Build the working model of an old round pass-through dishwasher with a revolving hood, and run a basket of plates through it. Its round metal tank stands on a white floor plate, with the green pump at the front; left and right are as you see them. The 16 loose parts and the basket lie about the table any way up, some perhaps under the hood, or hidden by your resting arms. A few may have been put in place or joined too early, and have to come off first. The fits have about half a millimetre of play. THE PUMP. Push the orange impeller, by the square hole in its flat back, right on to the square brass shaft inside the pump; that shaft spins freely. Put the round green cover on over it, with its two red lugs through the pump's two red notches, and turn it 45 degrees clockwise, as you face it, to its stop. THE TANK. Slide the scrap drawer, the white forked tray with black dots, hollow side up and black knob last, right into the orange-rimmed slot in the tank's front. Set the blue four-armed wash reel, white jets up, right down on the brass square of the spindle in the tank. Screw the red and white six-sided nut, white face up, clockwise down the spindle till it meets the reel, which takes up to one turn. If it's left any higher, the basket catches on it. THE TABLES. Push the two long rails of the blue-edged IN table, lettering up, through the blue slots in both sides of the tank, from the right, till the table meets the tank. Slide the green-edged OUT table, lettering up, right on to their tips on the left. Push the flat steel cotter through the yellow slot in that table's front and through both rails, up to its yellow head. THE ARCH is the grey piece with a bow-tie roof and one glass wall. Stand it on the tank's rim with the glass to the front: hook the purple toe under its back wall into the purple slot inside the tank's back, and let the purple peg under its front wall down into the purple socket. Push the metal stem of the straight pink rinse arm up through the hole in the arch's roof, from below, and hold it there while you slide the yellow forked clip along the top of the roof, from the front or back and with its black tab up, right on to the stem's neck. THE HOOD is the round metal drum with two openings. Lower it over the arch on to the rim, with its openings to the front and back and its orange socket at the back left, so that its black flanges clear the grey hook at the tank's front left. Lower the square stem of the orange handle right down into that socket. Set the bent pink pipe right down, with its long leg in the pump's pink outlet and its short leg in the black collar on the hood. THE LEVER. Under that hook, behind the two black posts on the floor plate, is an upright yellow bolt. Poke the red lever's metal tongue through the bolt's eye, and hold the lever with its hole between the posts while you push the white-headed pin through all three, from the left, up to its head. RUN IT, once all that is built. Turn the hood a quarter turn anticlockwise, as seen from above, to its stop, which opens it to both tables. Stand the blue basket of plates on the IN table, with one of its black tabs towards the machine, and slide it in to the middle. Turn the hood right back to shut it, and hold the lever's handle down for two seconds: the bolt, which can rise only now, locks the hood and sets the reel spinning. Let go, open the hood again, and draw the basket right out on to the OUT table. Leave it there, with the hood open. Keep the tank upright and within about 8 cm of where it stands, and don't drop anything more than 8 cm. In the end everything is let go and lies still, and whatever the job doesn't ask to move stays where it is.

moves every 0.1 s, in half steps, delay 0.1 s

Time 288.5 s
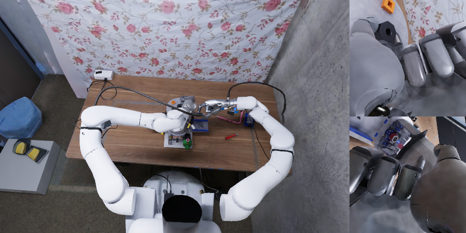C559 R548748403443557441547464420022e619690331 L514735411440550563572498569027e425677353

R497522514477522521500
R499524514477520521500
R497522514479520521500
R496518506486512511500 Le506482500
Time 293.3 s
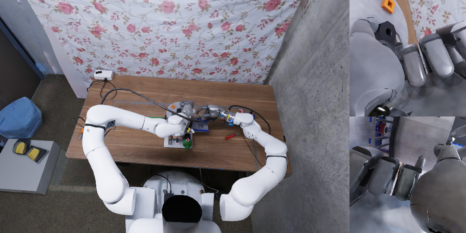C559 R546756410411510455535450420023e619706327 L514748411439549562571499570027e429677355

L502520498
L502516500
L502514500
L500516500
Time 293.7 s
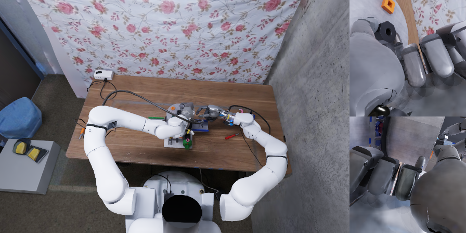C559 R546756410411510455535450420023e619706327 L514752411439549562571499570027e429679355

L500516500
L500516500
L502516498
L502510498
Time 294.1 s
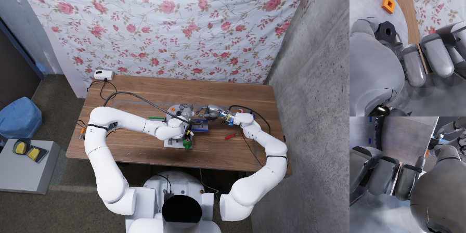C559 R546756410411510455535450420023e619706327 L514755411439549562571499570027e430681355

L502504498
hold
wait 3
L500506500
L498512500
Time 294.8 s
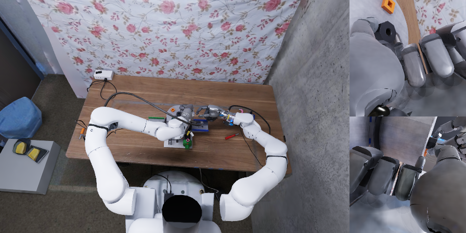C559 R546756410411510455535450420023e619706327 L514756411439549562571499570027e430682356

L498512500
L498510500
L500508500
L500510500
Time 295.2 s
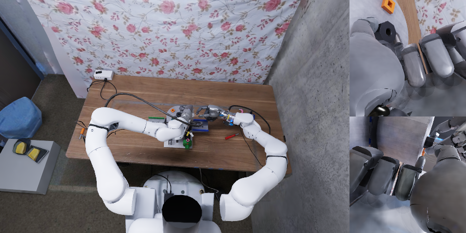C559 R546756410411510455535450420023e619706327 L514758411439549562571499570027e430683356

L500510500
L500508500
L500508500
L500508500
